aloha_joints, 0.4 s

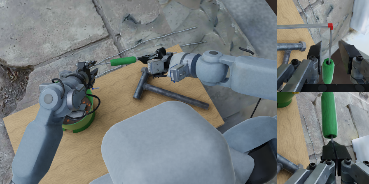R joints -43 13 -18 121 10 -14 -10, 472 -175 390, 67 48 -56, 71 -20 68, 3. L joints 35 -60 9 -113 -140 -23 -62, 510 -24 395, 51 -52 -68, 71 -19 68, 27. Camera -29 67 1481, 33 -16 -93, -43 -90 0
[0.611, -1.048, 0.162, -1.964, -2.449, -0.398, -1.077, 0.26, -0.751, 0.223, -0.318, 2.116, 0.172, -0.249, -0.172, 0.03]

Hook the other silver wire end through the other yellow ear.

[0.612, -1.063, 0.169, -1.923, -2.446, -0.372, -1.047, 0.16, -0.751, 0.223, -0.318, 2.116, 0.172, -0.249, -0.172, 0.00]
